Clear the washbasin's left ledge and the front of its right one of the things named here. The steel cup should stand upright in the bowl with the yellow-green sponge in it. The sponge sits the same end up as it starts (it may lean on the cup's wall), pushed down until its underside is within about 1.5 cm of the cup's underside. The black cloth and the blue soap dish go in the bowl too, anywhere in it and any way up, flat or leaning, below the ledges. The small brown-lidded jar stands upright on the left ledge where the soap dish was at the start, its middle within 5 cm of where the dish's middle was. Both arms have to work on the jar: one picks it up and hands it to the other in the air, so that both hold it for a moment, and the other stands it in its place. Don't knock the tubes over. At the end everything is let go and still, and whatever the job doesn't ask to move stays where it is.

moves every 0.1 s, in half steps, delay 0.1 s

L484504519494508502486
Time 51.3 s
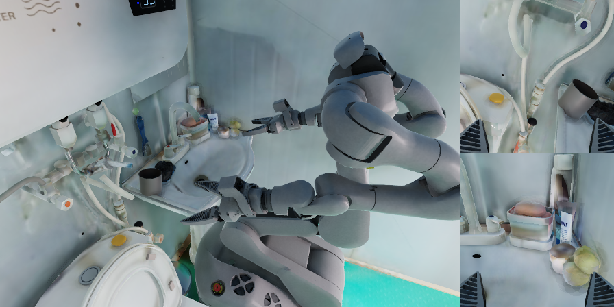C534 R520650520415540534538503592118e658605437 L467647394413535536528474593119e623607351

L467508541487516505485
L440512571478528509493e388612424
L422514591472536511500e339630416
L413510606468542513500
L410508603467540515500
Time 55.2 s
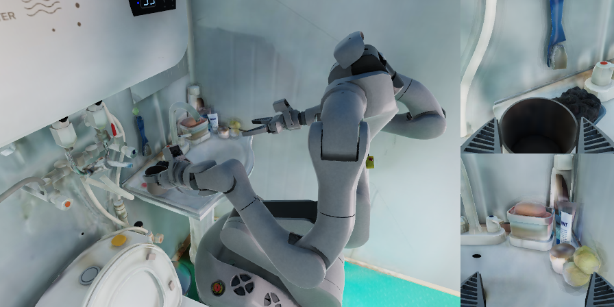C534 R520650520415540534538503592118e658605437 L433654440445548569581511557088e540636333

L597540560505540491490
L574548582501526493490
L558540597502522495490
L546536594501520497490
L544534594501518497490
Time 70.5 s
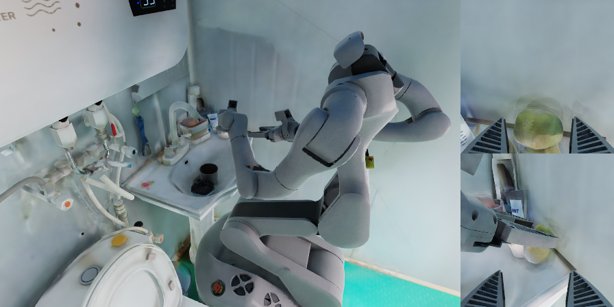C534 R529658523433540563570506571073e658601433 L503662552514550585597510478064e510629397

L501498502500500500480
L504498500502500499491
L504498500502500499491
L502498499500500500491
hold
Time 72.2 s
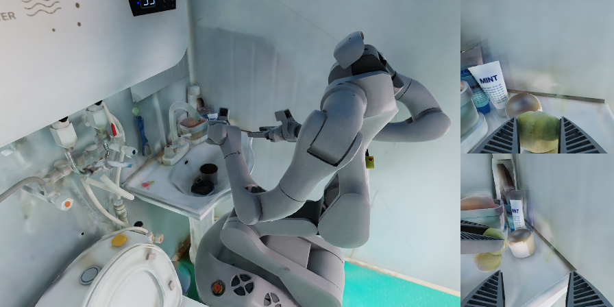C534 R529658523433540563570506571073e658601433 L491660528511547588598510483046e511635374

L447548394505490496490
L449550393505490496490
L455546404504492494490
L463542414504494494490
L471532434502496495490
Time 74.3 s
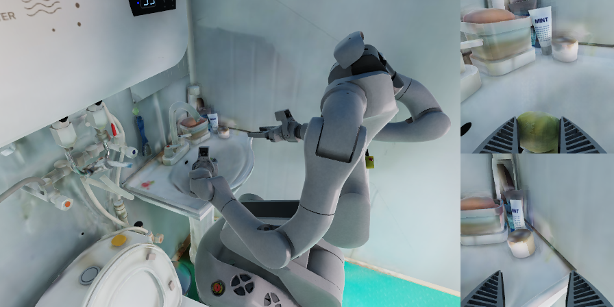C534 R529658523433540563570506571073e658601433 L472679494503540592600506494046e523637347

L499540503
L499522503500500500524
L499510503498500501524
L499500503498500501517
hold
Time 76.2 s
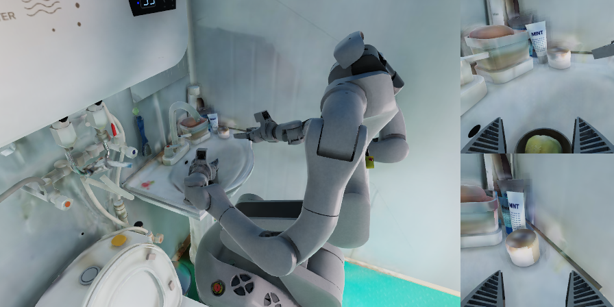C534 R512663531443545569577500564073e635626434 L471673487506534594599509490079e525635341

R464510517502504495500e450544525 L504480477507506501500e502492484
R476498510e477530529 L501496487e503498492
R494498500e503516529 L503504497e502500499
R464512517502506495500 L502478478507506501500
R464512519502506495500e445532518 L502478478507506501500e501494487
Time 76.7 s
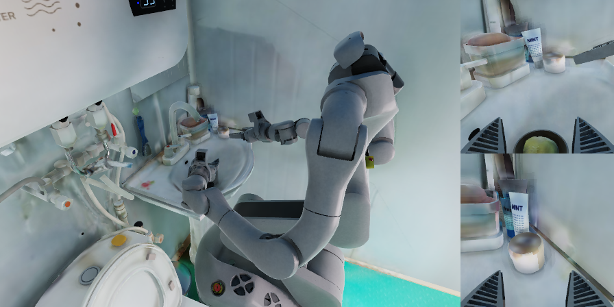C534 R507665534446545571578497562073e629633441 L472669484509531595599511487079e526634339

R459502516501504497500 L501486476507506501500
R478502509e473516513 L505492485e501498493
R472506511501504497500 L501488482504504500500
R482506509 L503492486
R489502504 L501498491
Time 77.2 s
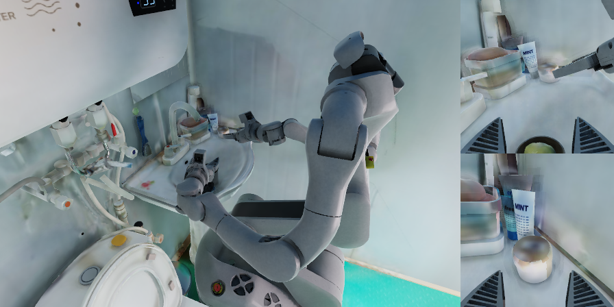C534 R500667537450546573580494559073e618639444 L472665480512526596598513484079e526633336

L500502496
hold
hold
hold
hold
hold
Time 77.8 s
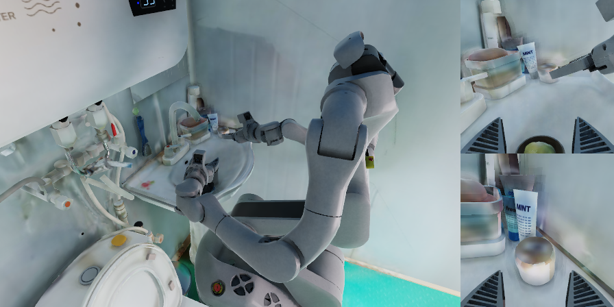C534 R499667537450546573580493559073e616639444 L472665480513526596598513484079e526633336

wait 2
R490502517497500499500
R489502515e480512515 Le502500499
R476506516495498498500
R470512532493498494500
R459512542491500495500
R458508536492500497500
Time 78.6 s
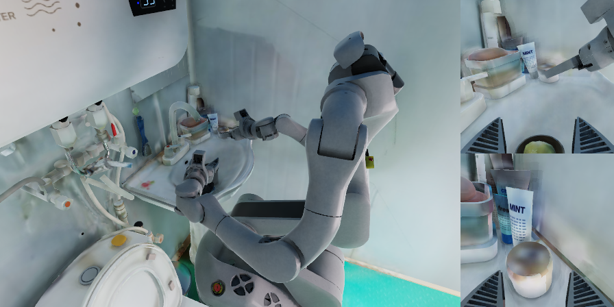C534 R495669545453550572581492559073e608642448 L472665479513526596598513483079e526633336

R462506528493498499500
R476504514496498500475
R487500501498498501475
R495502493498498501487
R496502495498498501488
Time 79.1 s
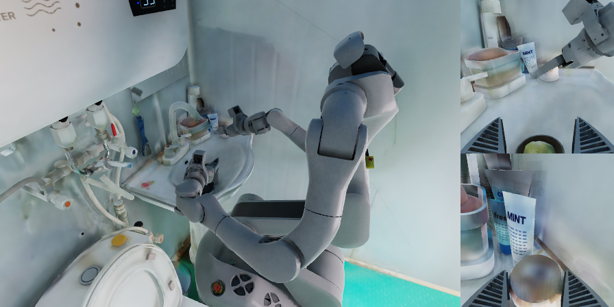C534 R490670550453553571581493559062e598644451 L472665479513526596598513483079e526633336

R498502494498498501488
R498502494
R499502496
hold
hold
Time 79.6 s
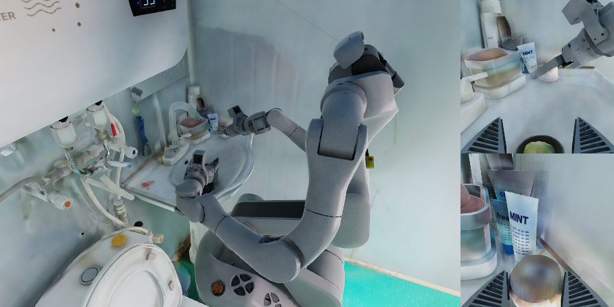C534 R490670550453554570580494559062e598644451 L472665479513526596598513483079e526633336

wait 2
R505490481500496500490
R508478462500490500490
R496480426496478501490
R484488405493470503490
R473494386491462504490
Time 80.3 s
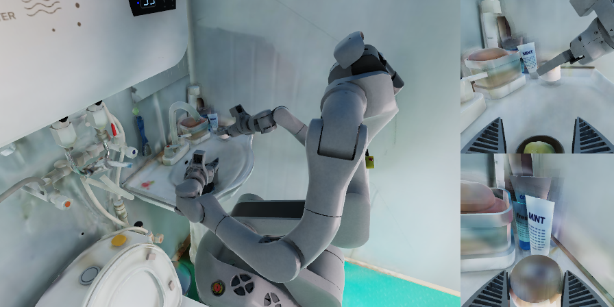C534 R489667540445554563574496567062e604644450 L472665479513526596598513483079e526633336

R467496375491460506490
R468498371490458506490
R466496373490458506490
R468494383491462506490
R471498391491466506490
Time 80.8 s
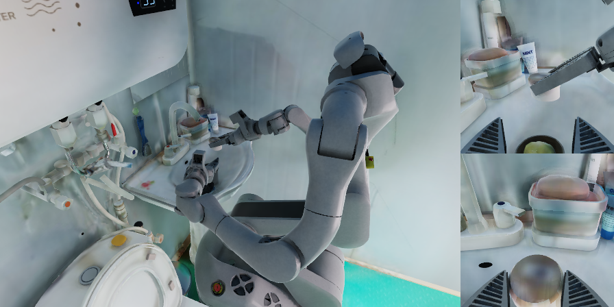C534 R481665510424555535546507589062e616643454 L472665479513526596598513483079e526633336

R480498418493474503490
R483496442497482503490
R490496470499490503490
R493494488
R496496500
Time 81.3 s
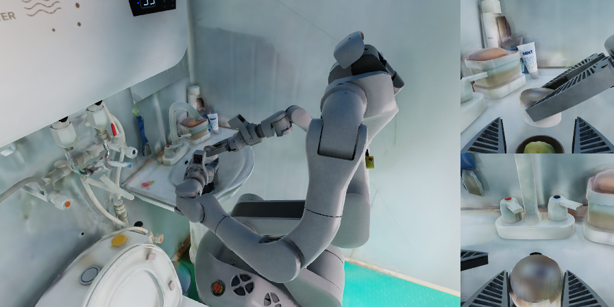C534 R477665494418555519529511595062e620643459 L472665479513526596598513483079e526633336

R496496501
R496496501
R496496501
R498496501
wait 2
L502506521
L504512542
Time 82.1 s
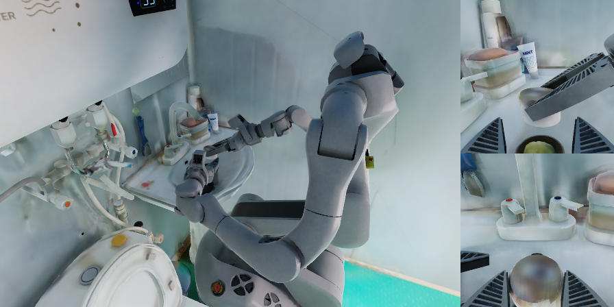C534 R477665494418554519529511595062e620643459 L473665480513526596598512483079e525633337

L502512559
L500512565
L500508558
L498506548
L496502527501498502467
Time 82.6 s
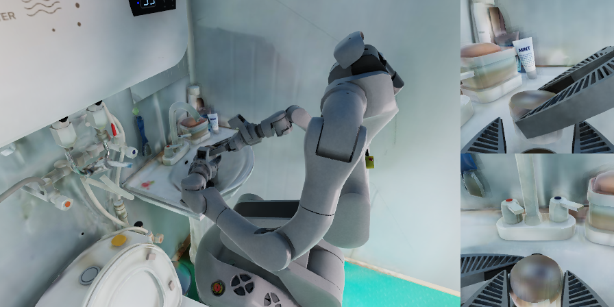C534 R477665494418554519529512595062e620644459 L475670493513526596598512483079e523636345

L494496513501500502467
L495494504500500500484
L494496502500500500485
L496496501500498500485
L496496501
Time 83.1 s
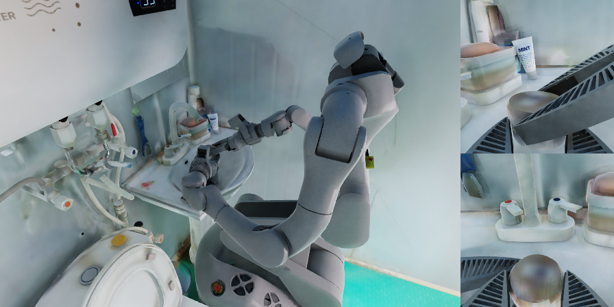C534 R476665494418554519530511595062e620644459 L475670495513526596598512483062e522637347

L496496501
L496498501
L496498501
L496498501
L496496501
L496496501
L496498501
L496498501
R499504498499500498515 L496498501
R499504498499500498515 L496496501
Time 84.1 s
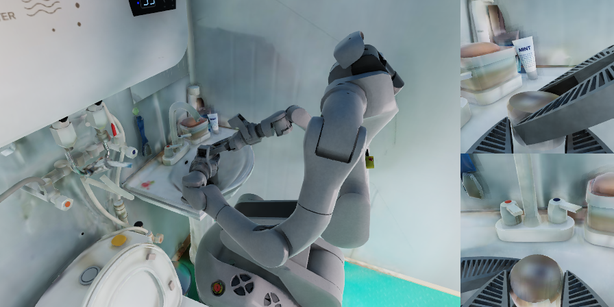C534 R476664494418554519530511595062e620644459 L475670495513526596598512483062e522637347

R501502497500500500512 L498496501
hold
R502504499
R502504499
hold
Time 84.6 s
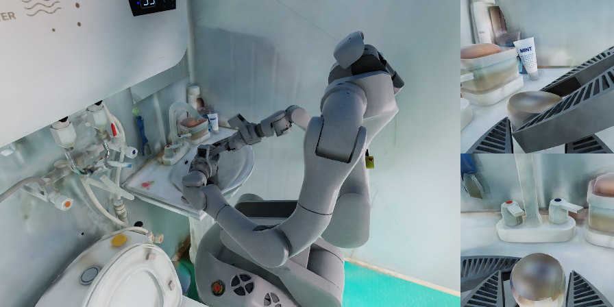C534 R476664494418554519529512595074e620643458 L474670495513526596598513484062e522637347

R513484499501506504500
R523466497501512508500
R532458504501522513500
R537460517500528515500
R538470530500532515500 L479500485502490499490
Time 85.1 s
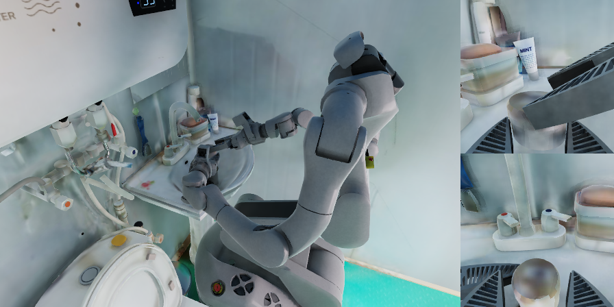C534 R481658494417548528539513591074e627640454 L474670495513526596598513484062e523637346

R537480539501532513500 L459500469503480497490
R530490533502526510500 L437504445502466495490
R523492525501522508500 L420506431504456494490
R513496512500512504500 L417508423503452492490
R504498505 L417508423504450490490
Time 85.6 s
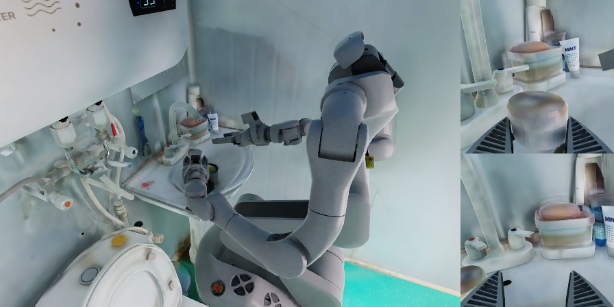C534 R488653501421540547557517581074e635634448 L457669483486524596599511512062e533638341

L413506429505450491490
L409508435506452493490
L411506456502460495490
L412506475501466497490
L429500490502476499490
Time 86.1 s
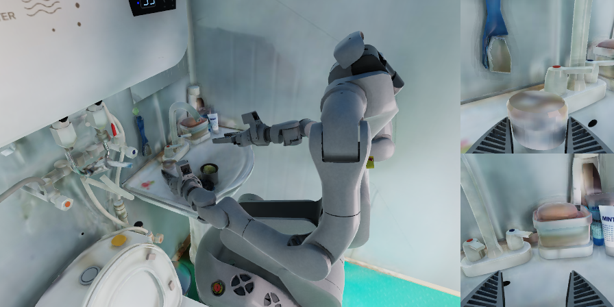C534 R488653501422540548557517580074e635633447 L433670466450523584586505550062e545642341

Re500494489 L445500498502484499490
Re500494489 L472500505500494500490
L491498506
hold
hold
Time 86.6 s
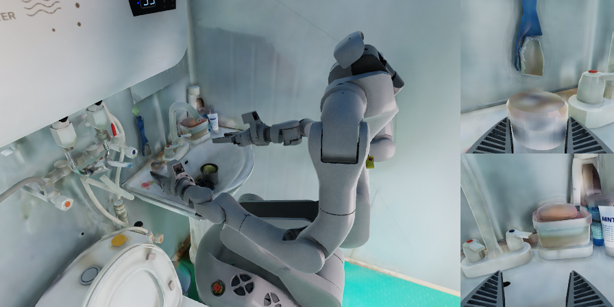C534 R488653502422539548557517580074e635633446 L424670465442522578581504559062e544643346

hold
L501510504
L501520504
L501524502
L501522504
L501512504
L501502504
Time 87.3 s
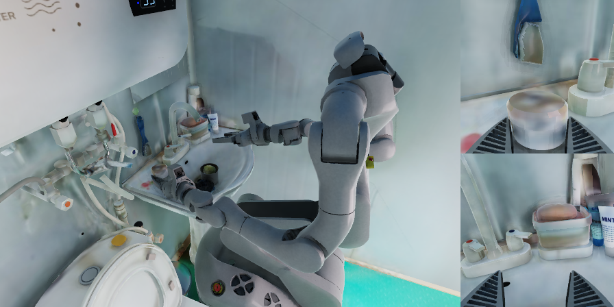C534 R488653502422539548557517580074e635633446 L424675465442523578581505559062e544644347

hold
hold
hold
hold
hold
L500500500500500500527
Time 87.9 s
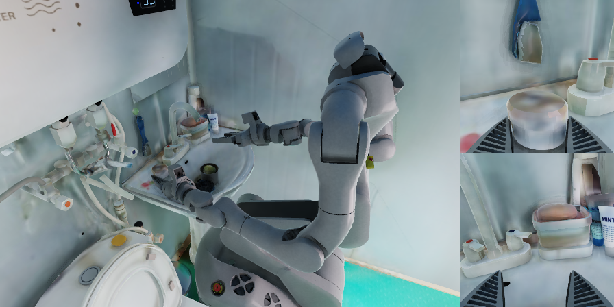C534 R488653502422539548557517580074e635633446 L424675465442522578581505558062e544644347

L500500500500500500527
L500500500500500500521
hold
hold
hold
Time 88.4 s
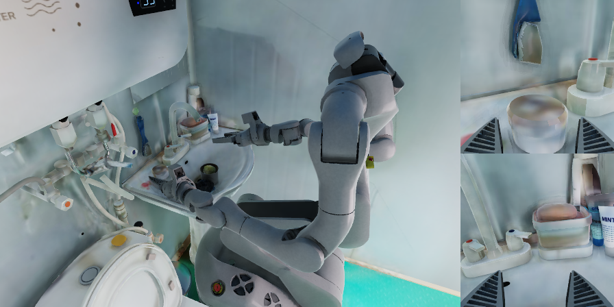C534 R488653502422539548557517580074e635633446 L424675465442522578581505558087e544643346

hold
L516488481
L530474462
L549466439
L560462430
L555472443
L544482459
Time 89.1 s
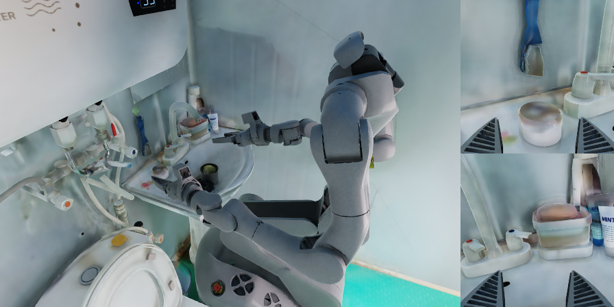C534 R488653502422539548557517580074e635633446 L432666454442521578581505559087e553641338

L523494478
L512502491
L504504499
hold
hold
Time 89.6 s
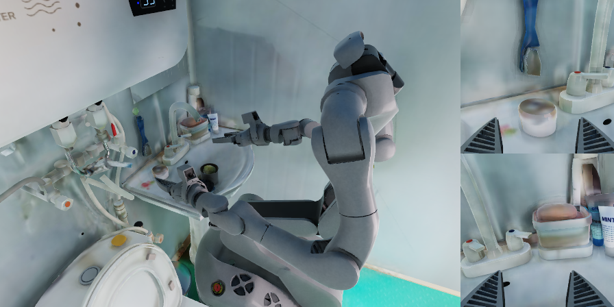C534 R488653502422539548557517580074e635633446 L436664450442522578581505558087e558639334

hold
hold
hold
hold
hold
hold
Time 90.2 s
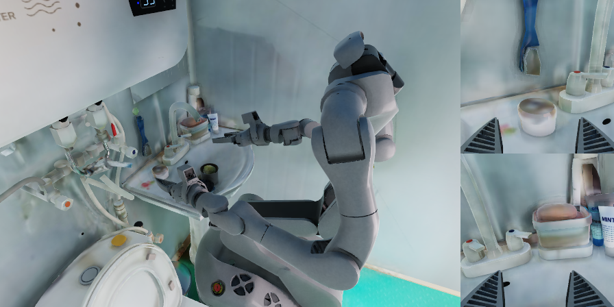C534 R488653502422539548557517580074e635633446 L437665450442522579581505558087e558639334

hold
hold
hold
hold
hold
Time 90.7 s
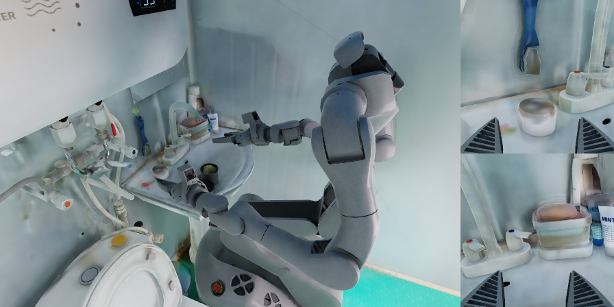C534 R488653502422539548557517580074e635633446 L437665450442522579581505558087e558639334

done
